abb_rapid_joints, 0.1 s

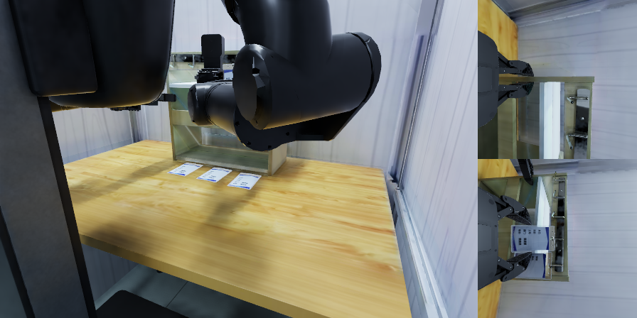R joints 29 -36 31 -136 -6 -3 -32, 377 -98 286, 98 20 3, 20 -98 0, 73. L joints 29 23 -15 -135 13 12 27, 434 179 238, 99 -1 -12, -1 -100 0, 13. Camera -373 -448 329, 87 39 -31, 41 -91 0
T_ROB_R: MoveAbsJ [28.7,-35.8,30.8,-136.3,-6.2,-3.2,-32.3], vmax, fine, tool0;
T_ROB_R: g_MoveTo 73.0;
T_ROB_L: MoveAbsJ [29.0,22.5,-15.1,-134.9,13.0,12.1,26.8], vmax, fine, tool0;
T_ROB_L: g_MoveTo 13.3;

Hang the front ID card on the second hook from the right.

T_ROB_R: MoveAbsJ [26.8,-31.7,33.1,-132.9,-2.4,-4.1,-34.9], vmax, fine, tool0;
T_ROB_R: g_MoveTo 32.7;
T_ROB_L: g_MoveTo 0.0;
